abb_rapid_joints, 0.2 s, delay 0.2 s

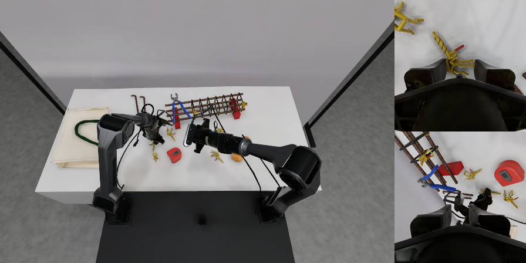R joints 46 94 -50 -46 5 10, 290 8 228, 57 50 -65, -82 29 -49, 25. L joints -19 127 -67 17 32 2, 365 222 22, 10 10 -99, 55 82 14, 42. Camera -161 3 1003, 51 -1 -86, -1 -100 1
T_ROB_R: MoveAbsJ [45.6,93.9,-50.0,-46.1,5.0,10.1], vmax, fine, tool0;
T_ROB_R: g_MoveTo 25.1;
T_ROB_L: MoveAbsJ [-18.6,127.4,-67.3,16.6,32.0,1.6], vmax, fine, tool0;
T_ROB_L: g_MoveTo 42.3;

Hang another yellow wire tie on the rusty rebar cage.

T_ROB_R: MoveAbsJ [32.0,85.7,-40.3,-45.1,-10.9,11.6], vmax, fine, tool0;
T_ROB_R: g_MoveTo 24.7;
T_ROB_L: MoveAbsJ [-18.6,125.7,-67.0,15.9,33.4,2.9], vmax, fine, tool0;
T_ROB_L: g_MoveTo 36.2;
